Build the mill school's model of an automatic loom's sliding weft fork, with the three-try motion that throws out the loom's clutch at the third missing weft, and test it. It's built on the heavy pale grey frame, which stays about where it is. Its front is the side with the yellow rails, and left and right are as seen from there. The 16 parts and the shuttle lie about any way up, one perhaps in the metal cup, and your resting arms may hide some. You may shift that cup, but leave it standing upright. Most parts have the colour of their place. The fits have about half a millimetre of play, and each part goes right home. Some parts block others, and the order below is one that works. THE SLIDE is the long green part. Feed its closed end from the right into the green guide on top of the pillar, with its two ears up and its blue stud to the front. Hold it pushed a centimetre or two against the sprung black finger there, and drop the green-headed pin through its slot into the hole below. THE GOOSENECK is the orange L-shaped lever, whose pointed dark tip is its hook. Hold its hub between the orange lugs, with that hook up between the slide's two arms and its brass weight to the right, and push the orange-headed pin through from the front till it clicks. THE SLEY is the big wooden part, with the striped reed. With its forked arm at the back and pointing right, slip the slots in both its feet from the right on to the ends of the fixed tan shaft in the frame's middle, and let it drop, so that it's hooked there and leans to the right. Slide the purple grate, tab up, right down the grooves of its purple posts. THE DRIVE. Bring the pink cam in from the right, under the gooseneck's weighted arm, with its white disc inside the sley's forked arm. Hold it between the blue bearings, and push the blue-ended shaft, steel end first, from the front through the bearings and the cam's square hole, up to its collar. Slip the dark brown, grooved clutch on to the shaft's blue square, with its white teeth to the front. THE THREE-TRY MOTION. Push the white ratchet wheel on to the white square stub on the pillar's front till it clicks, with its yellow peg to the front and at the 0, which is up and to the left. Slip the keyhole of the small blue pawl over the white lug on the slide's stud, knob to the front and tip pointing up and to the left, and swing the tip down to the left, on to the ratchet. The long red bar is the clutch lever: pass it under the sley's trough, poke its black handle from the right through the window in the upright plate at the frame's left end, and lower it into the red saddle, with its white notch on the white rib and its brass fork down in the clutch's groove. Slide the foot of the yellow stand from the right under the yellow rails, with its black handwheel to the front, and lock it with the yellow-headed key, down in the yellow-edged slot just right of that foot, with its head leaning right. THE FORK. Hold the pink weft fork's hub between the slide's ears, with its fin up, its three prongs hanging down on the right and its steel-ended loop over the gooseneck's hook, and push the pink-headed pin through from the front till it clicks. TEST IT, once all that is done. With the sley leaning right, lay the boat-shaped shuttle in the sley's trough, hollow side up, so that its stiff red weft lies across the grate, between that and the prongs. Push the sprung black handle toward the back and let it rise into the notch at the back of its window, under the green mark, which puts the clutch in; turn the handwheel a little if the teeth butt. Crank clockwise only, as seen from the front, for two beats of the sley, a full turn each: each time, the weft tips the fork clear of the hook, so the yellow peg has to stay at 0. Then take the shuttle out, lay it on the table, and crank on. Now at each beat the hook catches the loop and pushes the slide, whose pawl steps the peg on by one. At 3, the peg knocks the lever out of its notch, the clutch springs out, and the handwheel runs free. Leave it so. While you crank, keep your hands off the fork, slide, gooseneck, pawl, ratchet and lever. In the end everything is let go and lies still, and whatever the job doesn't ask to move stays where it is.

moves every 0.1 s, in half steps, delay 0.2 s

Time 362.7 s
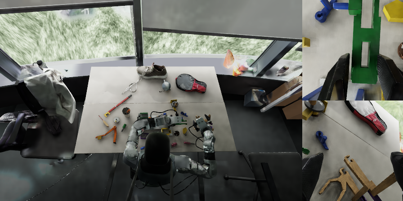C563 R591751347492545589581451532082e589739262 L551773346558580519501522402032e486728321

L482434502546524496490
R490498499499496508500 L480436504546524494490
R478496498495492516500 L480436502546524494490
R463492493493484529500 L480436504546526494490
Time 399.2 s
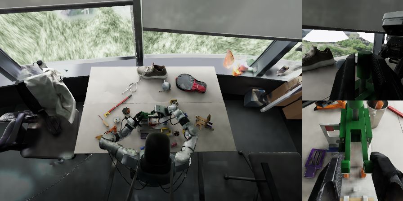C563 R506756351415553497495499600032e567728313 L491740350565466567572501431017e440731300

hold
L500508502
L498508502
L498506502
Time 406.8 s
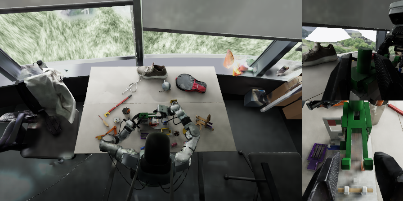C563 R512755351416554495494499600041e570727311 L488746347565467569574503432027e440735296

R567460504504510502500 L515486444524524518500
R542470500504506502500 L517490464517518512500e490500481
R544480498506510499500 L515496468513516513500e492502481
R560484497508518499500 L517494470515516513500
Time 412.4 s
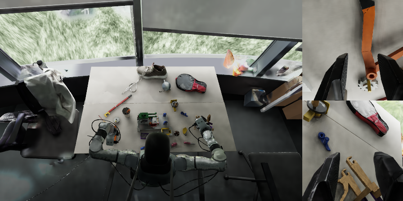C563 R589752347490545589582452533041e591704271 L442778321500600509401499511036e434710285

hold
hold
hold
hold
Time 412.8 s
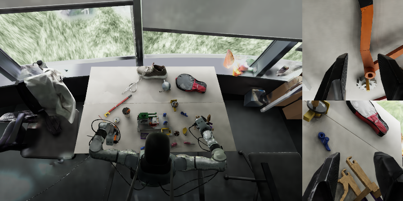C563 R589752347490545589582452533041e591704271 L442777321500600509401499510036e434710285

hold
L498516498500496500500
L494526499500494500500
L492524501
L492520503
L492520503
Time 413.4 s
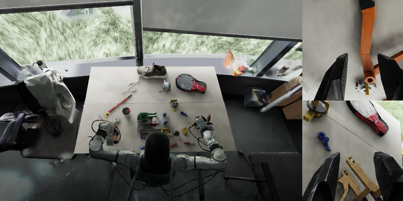C563 R589752347490545589582452533041e591704271 L442781321501600509400500507036e434712286

L494520501
L494518501
L494514501
L494514501
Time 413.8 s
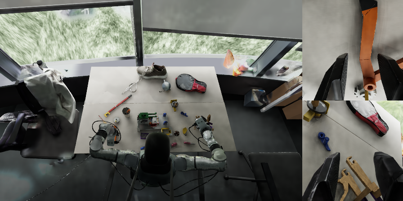C563 R589752347490545589582452533041e591704271 L442784321501600509400500507036e434714286

L494516501
L494514501
L494508499
L494502499
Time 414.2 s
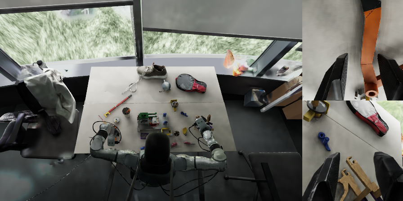C563 R589752347490545589582452533041e591704271 L442786322501600509400500507036e433715287

L496502498
L496502498
L496500498
hold
hold
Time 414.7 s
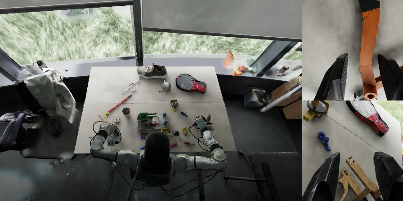C563 R589752347490545589582452533041e591704271 L441787321500600509400500507036e433716287

hold
L498500504
L499502506500500502500
L501502506
L500500504
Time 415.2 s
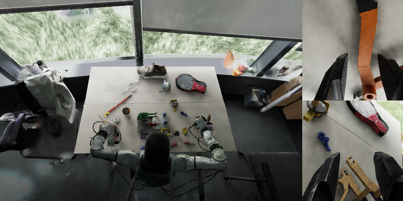C563 R589752347490545589582452533041e591704271 L441787322500600510400499507036e433716287

L500500502500500500464
L500500502500500500464
L502500502500500500479
L502500502500500500486
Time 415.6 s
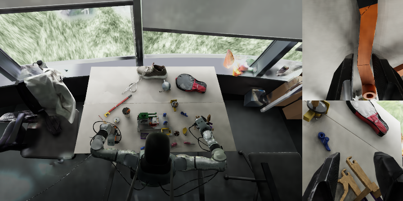C563 R589752347490545589582452533041e591704271 L441787322499600510400498507015e434716287

L502500502500500500486
L502500500500500500486
hold
hold
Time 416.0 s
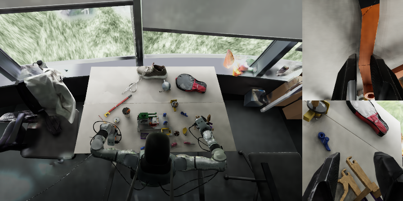C563 R589752347490545589582452533041e591704271 L441787323498600510400498507015e434716287

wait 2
L500486500
L500472500
L522450502501496486490
L543436506504494474490
L545444504503494472490
L555448505503496468490
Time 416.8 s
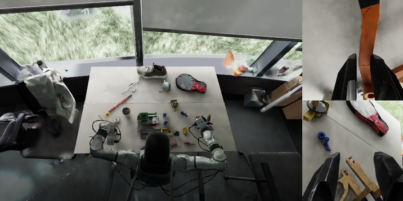C563 R589752347490545589582452533041e591704271 L442780323502599510400502505015e434713286

L561444506505494463490
L553450505505494467490
L555450505505494465490
L563448508505494461490
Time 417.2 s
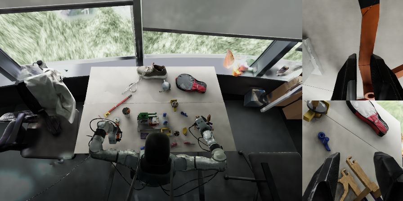C563 R589752347490545589582452533041e591704271 L450773323517598512402517502015e434709285

L551456507503494470490
L555454507503494468490
L563448508505492461490
L553456507505494467490
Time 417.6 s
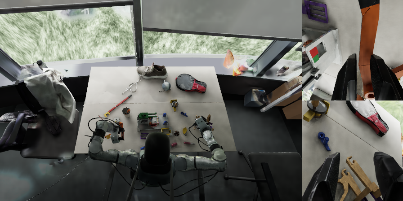C563 R589752347490545589582452533041e591704271 L459765324536592514407536498015e435705283

L557456507505494465490
L565452510507492461490
L551462507505492467490
L555460507505492465490
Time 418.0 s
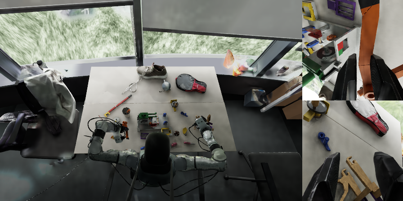C563 R589752347490545589582452533041e591704271 L468758324553583517416554496015e435704282

L563456508504490459490
L577452509504490451490
L579452509506488451490
L579456509505488449490
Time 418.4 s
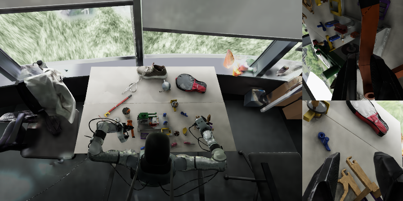C563 R589752347490545589582452533041e591704271 L478751325568570522429571494015e436702281

L577458509503488449490
L577462509503488449490
L575464509503488449490
R486496477504496502500 L573466509503488449490
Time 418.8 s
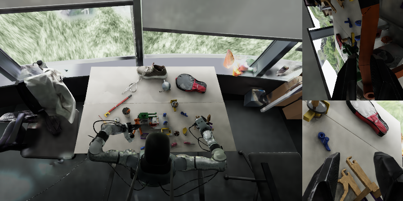C563 R589752347491545589582452533041e591703271 L490746326581551527449586493015e436703282

R472492452511490505500 L573468509503488449490
R456492434515484509482 L561474508504488457490
R447492430517482512482 L549480510505490465490
R449492426517482512491 L543482508503492470490
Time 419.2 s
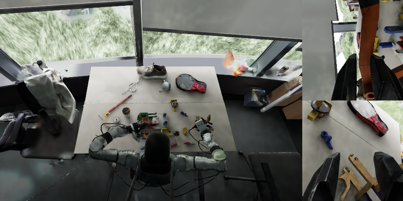C563 R587751341487540591581452533033e590700270 L504741327591523534478597492015e434711285

R463496445511486511500 L530488503504494478490
R461500443511484511500 L532488501504494478490
R458504436513484513500 L540488502506494473490
R455508430513482513500 L546486502505496469490e516584519
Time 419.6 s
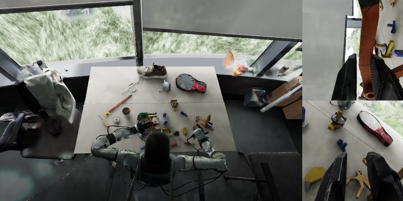C563 R580749331477530593580452536024e590700269 L510740329591509540493599492015e434721289

R449514430515478515500 L549488504507494467490e526596518
R445520431518476516500 L553486505509492463490
R455518446513480513500 L539486507510492473490
R450524458515476511500 L540492502507492471490
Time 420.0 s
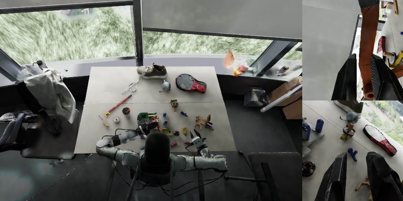C563 R572750320465516592580454539024e591705269 L520738330590489543515599494015e439735292

R441532469519474514500 L550490501509492465490
R429536492521472514500 L558488499508492459490
R433530514519478510500 L548492502509492467490
R444524525515484507500 L538490501509494471490
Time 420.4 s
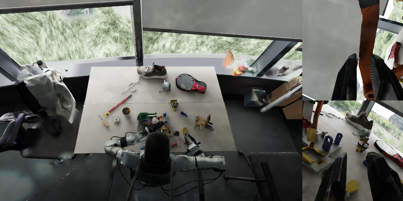C563 R562754316450501587578456545024e594715271 L529739331583472548534594496015e448749295

R461520518507488505500 L526488498508496479490
R472510519502494502500 L514488495507498487490
R476504520 L505484491507500493490
R474502520498498504500 L503482490505502493490
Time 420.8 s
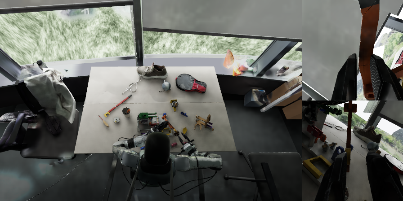C563 R555757320443493582575454548024e594724273 L534740332578463550543590500015e456755296

R475504516499498506500 L503480490505504493490
R479504512 L503480490505504493490
R483504510 L505480489505504491490
R483502510 L503484490503502494490
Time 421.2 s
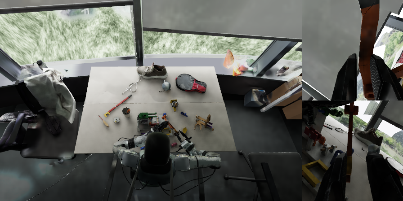C563 R551757324443492582575454548024e593725275 L534740332578462550544590501015e456755296

R481502510 L501488492
R481502508 L502494496
R484502503
R488502499
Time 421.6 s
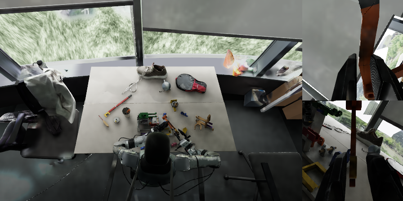C563 R550757326443492582575453547024e593726276 L534738331577459549546589502015e456756296

R490502497
R490500497
R490500497
R492500499
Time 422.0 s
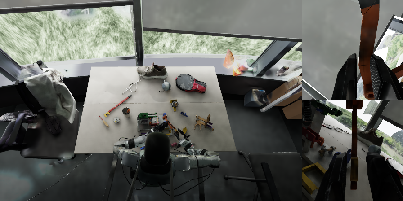C563 R549757326443492582575454548024e593726276 L534738331577459549546589502015e457756296

R496500498
hold
hold
hold
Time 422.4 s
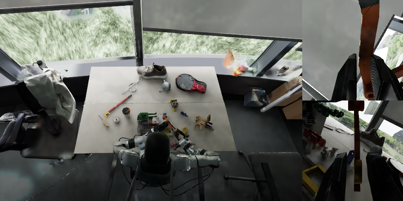C563 R548757326443492582575455548024e593727277 L534738331577459549546589502015e457756296

hold
R493502515500498502500
R490504525498496504500
R494504525
R496502520
R492500519
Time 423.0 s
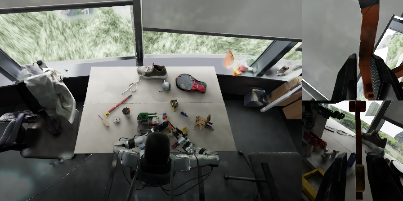C563 R546758329441491581575457550024e592728278 L534738331577459549546589502015e457756296

R492500519
R491500515
R493498511
R493496513
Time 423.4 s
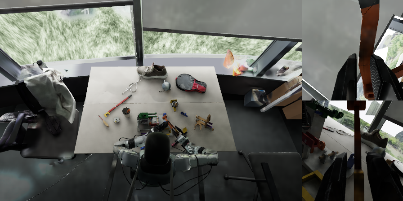C563 R545758332441492581575457550024e592729280 L534738331577459549546589502015e457756296

R491496513
R493496513
R495498507
R498498504
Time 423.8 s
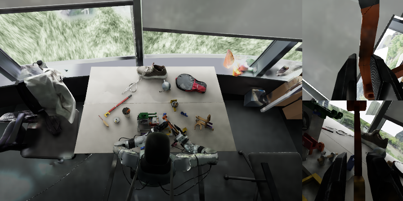C563 R544757334441492581575457550024e592729280 L534738331577459549546589502015e457756296

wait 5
R502496502
R502496504502502500500
R502496504
R504496502
R502498500500500500477
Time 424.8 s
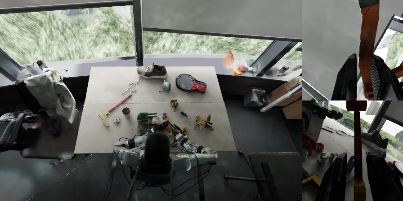C563 R543757334442492581575457550024e592730281 L534738331577459549546589502015e457756296

R502498500500500500477
R502498500500500500490
R502498500500500500493
R502498500500500500493
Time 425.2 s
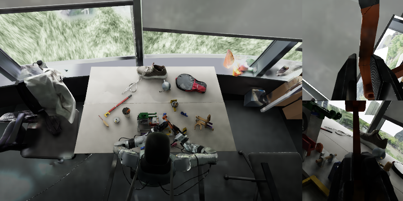C563 R544757334442492581575457550009e592729281 L534738331577459549546589502015e457756296

R502500500500500500493
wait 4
L500500500500500500514
L500500500500500500511
L500500500500500500508
hold
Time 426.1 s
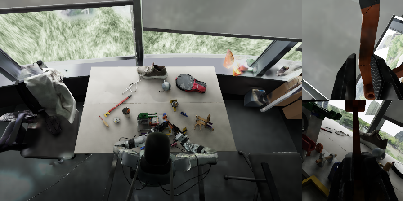C563 R544757334442492581575457550009e592729281 L534738331577459549546589502020e457756296

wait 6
R499502506495496494493 L489506495
R497504510489490489493 L481510488
R495506516480484484493 L462516479498498500500
R496510518474480480493 L450518476496498498500
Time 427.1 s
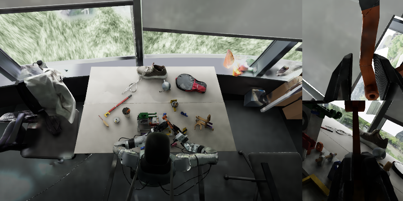C563 R544757336440495580573455552009e592727281 L533739331577459549546589502024e455755294

R496510518472480480493 L437500488486494495500
R497512516474482480493 L428480503477490494500
R499510512476484484493 L431472512475488492500
R499508514478484484493 L432474520471484493500
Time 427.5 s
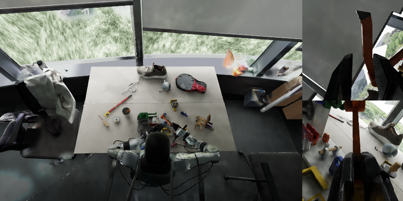C563 R543758339431515571559455567009e592722283 L522740328575462554546589498024e447751289

R497508516476484484493 L430474524469484493500
R499506516481486486493 L440480522473486494500
R504506518480486484493 L438480524471486495500e469458469
R504506520480484480493 L432482526467482495500e469448467
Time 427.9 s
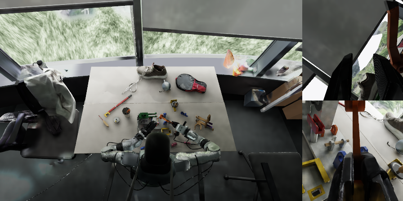C563 R542760341426531560547459578009e592718284 L511735332569470566549587489024e439743284

R504502520484488483493 L444484523474486496500
R502502520482486484493 L442484523475486494500
R500502522480482484493 L430492526471484493500
R500498522485486485493 L440492522475486494500
